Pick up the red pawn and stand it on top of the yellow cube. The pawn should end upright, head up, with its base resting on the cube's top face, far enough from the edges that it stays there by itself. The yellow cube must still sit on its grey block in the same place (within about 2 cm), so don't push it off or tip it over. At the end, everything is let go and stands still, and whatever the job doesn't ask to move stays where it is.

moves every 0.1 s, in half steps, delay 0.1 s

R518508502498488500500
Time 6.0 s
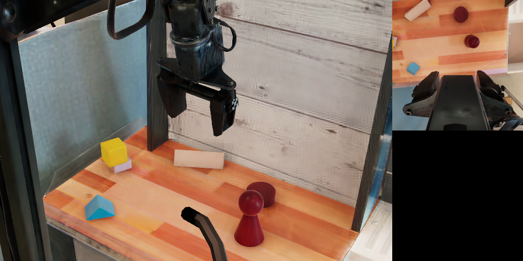C532 R501579384511599512422501563056

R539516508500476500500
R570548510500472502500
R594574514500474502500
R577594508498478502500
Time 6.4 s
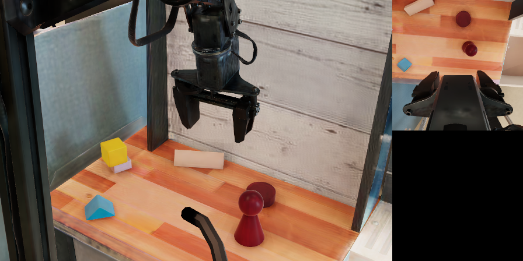C532 R508584386507599512411501545056

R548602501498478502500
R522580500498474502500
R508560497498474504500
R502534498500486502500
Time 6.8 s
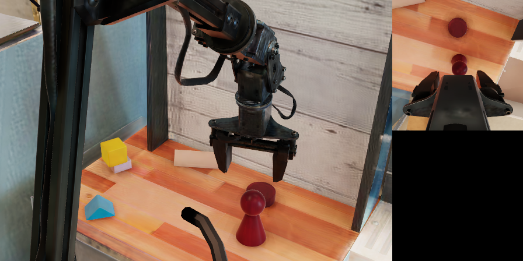C532 R517599387503599514404500527056

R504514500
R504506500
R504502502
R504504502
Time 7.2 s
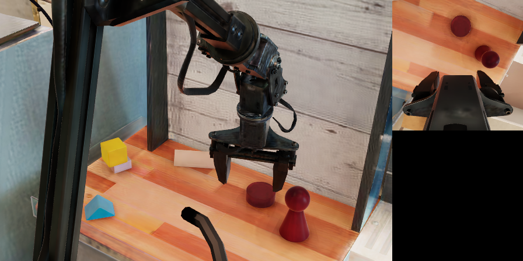C532 R517602387502599513403499523056

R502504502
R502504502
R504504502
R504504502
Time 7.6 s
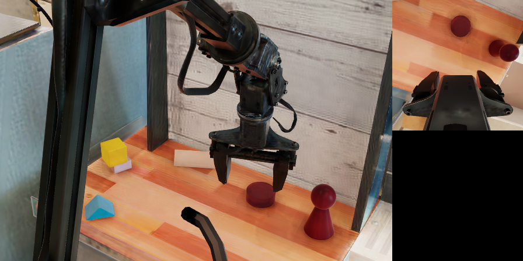C532 R517602387502599513403499523056

hold
R504502502
R502504502
R502504502
R521496504504512498500
R539488506506526495500
R578478510505534493500
R604468515508536495500
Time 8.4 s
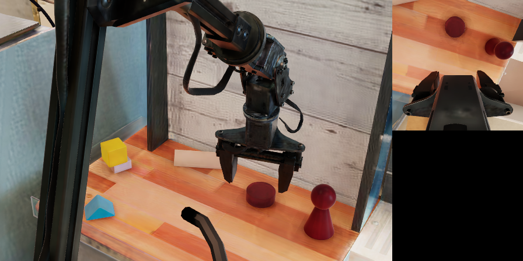C532 R520601388503599515405499531056

R608490510508538495500
R597514505508538495500
R556536500506536495500
R528542499506534495500
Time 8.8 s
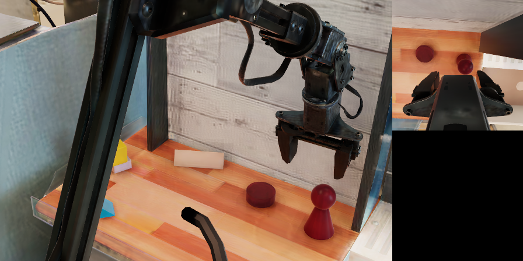C532 R537599390510598518415499553056

R508526499504518498500
R502512500502506498500
R504504500
R504502502
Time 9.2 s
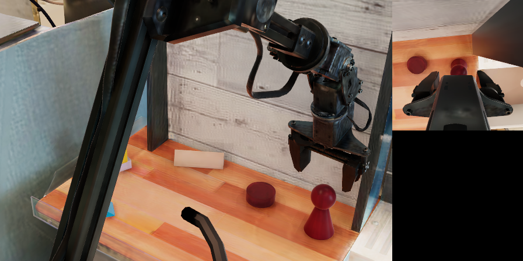C532 R540602390513597519422498562056

R504502502
R504502502
R502502502
R502502502
R504502502
R504504502
R504502502
R502502502
R502502502
R504516502
R504532504
R504548500
R502556500
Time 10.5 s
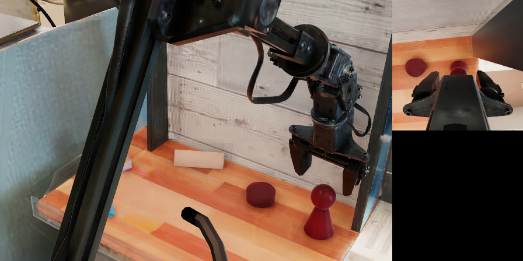C532 R541605391514597520422498563056

R500546500
R500536498
R502520500500500500461
R502508502502502498461
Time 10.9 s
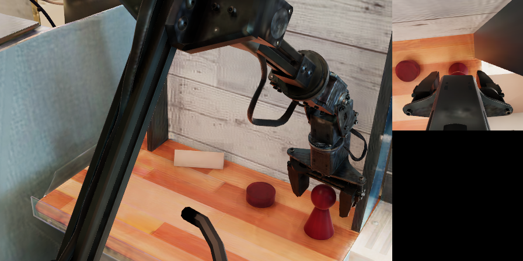C532 R541613390514597519422499563050

R504504502502502498474
R502502502502500498488
R502502502502500498488
R502504502502500498488
R500484502
R498462502
R473432513502496498490
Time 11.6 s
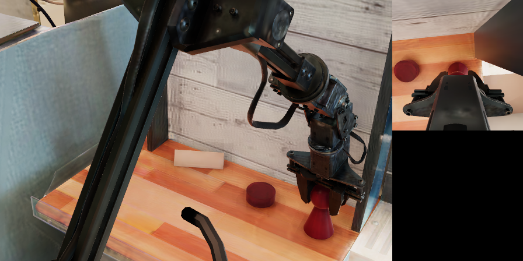C532 R540613390513597518422499563031

R449408528504492498490
R420412545506478495490
R394430562506462495490
R380450566502456496490
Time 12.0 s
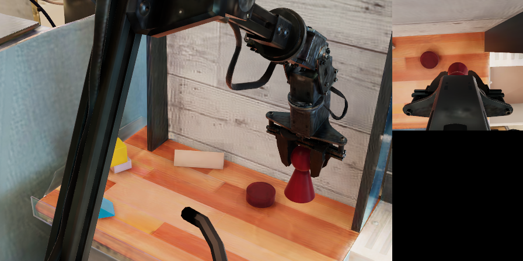C532 R531599394511597520418498557031

R377462568502456498490
R375470570504456498490
R373474572506454497490
R373478570506454497490
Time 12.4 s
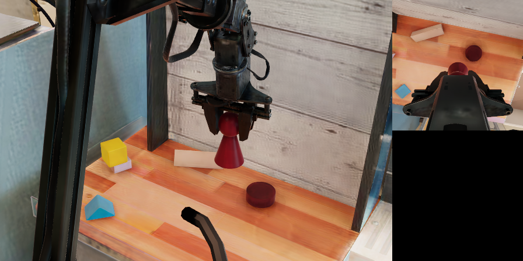C532 R509594405506598520406498534031

R371486571504454498490
R371498569502454500490
R373510566500454500490
R390526556500456500490
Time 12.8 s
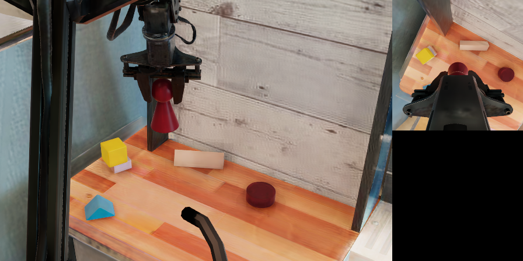C532 R487590418501597524400499505031

R405538547500456500490
R441546527500466500490
R471546511500476500490
R491528505500488500490
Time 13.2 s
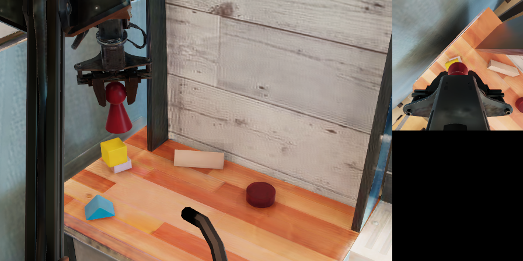C532 R471596425494598521403499478031

R497510506
R498502504
R498500504
R498500504
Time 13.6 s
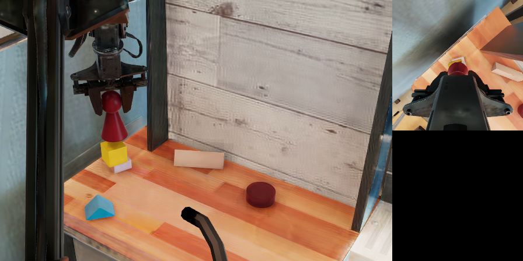C532 R470598425493598520403499474031

R499500506
R501500506
R498500504
R498500504
R498500504
R498500504
hold
R500500504
R498500504
R498506504
R496512500
R496516500
R498520500
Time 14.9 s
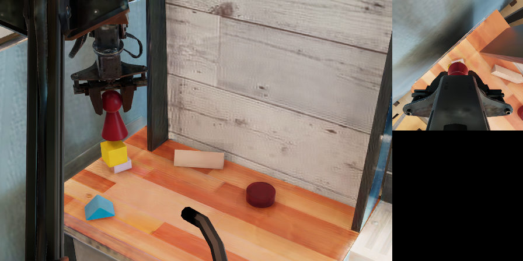C532 R470599426493597522403499474031

R498516500
R498516498
R498512500
R500510500
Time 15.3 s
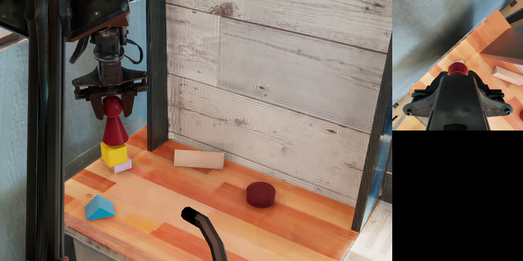C532 R470601426493597522403499474031

R500508500500500500514
R500504500502500500513
R500504500500502500510
R500504498
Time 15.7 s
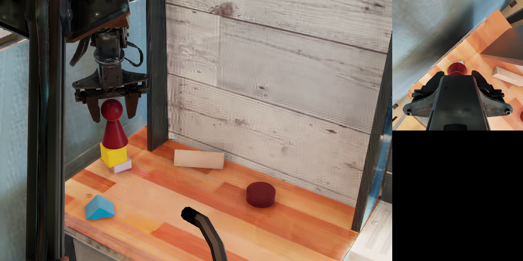C532 R470602426493597523403499475041

hold
hold
R500484496500500500514
R501466490500500500514
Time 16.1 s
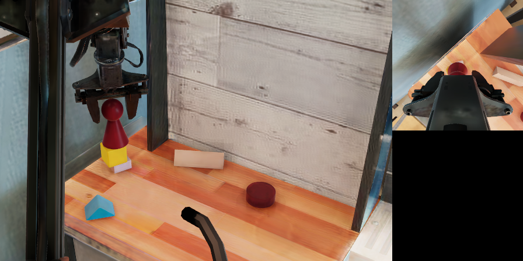C532 R470602426493597523403499475045

R504430477502500500508
R508400467
R509404469
R507426473
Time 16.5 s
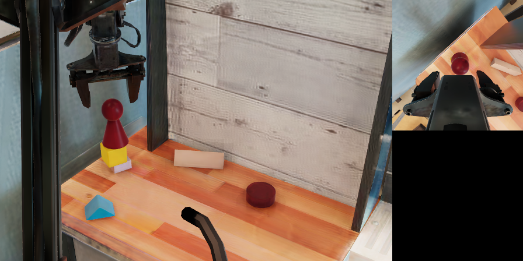C532 R470591422493597522403499474055

R504464483
R501484494
R502496498
hold
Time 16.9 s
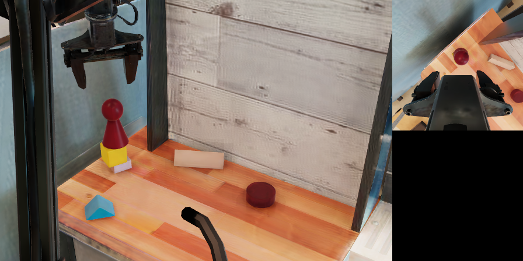C532 R470584419493597523404499474055

R502496498
R502498498
R502496498
hold
R502498498
R502496498
R502496498
R502496498
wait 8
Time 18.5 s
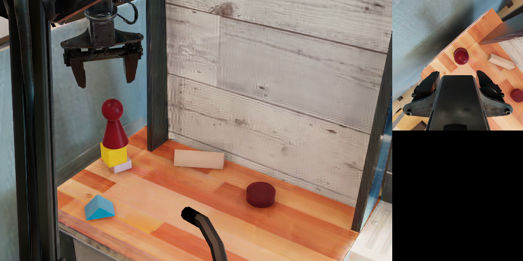C532 R470584419493597523404499473055

hold
hold
hold
hold
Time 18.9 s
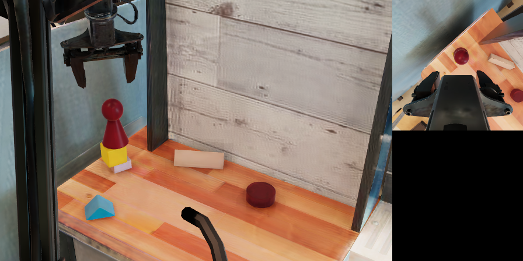C532 R470584419493597523404499473055

done
